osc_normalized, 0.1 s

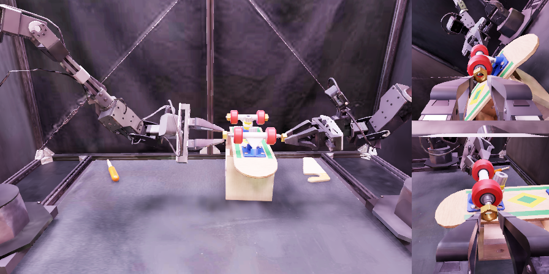R 159 -190 179, 11 98 -14, 99 -11 2, 19. L 176 -18 181, -10 -99 -1, -53 6 -85, 19. Camera -467 43 409, 94 -4 -34, -4 -100 0

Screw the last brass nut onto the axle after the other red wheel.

[0.003, -0.001, -0.002, 0.000, 0.000, 0.000, 1.00, -0.002, 0.001, 0.000, 0.000, 0.000, 0.000, 1.00]
